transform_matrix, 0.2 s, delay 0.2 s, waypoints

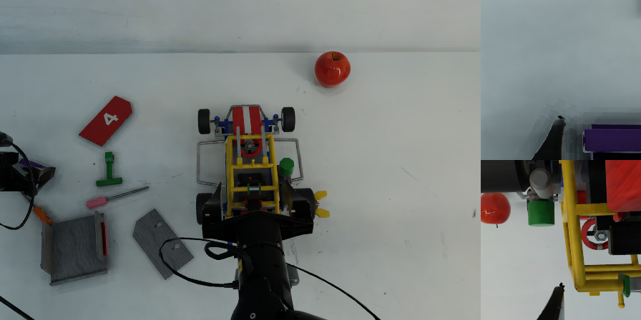R 364 1 169, 93 4 -38, -4 100 0, 91. L 499 429 27, 65 -27 -71, -38 -92 0, 81. Camera 97 23 684, 53 0 -85, -1 -100 0
right matrix: -0.375 -0.043 0.926 0.364 -0.012 0.999 0.042 0.001 -0.927 0.005 -0.376 0.169; gripper: 0.091
left matrix: 0.654 -0.382 0.653 0.499 -0.267 -0.924 -0.273 0.429 0.708 0.004 -0.706 0.027; gripper: 0.081

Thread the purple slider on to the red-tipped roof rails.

right matrix: -0.379 -0.040 0.925 0.364 -0.012 0.999 0.038 0.001 -0.925 0.004 -0.379 0.170
left matrix: 0.652 -0.395 0.646 0.501 -0.273 -0.918 -0.287 0.425 0.707 0.011 -0.707 0.022; gripper: 0.082
